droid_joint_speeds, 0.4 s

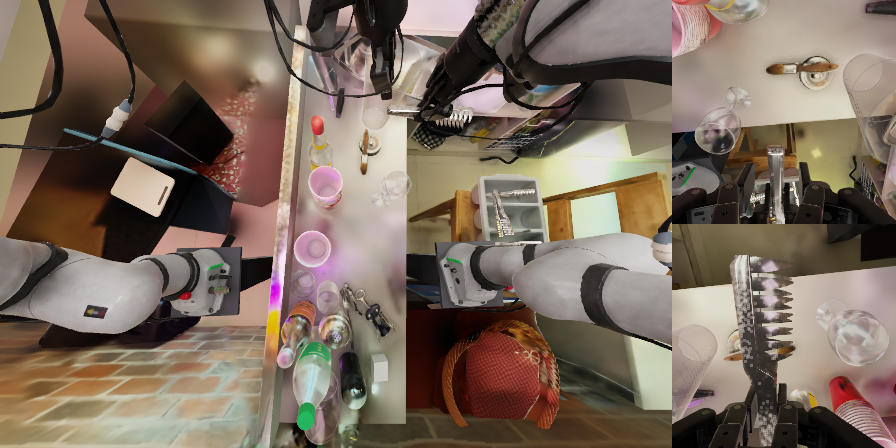R joints 19 -22 13 -137 15 122 124, 372 -195 509, 3 16 -99, -98 17 0, 21. L joints -18 16 -37 -94 -8 121 -129, 393 -102 562, -7 -36 -93, 98 -18 0, 42. Camera 58 22 905, 13 -3 -99, -2 -100 3

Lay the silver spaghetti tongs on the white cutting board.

[0.00, 0.00, 0.00, 0.00, 0.00, -0.01, 0.00, 1.00, -0.01, 0.01, 0.00, 0.01, 0.00, 0.00, 0.00, 0.53]
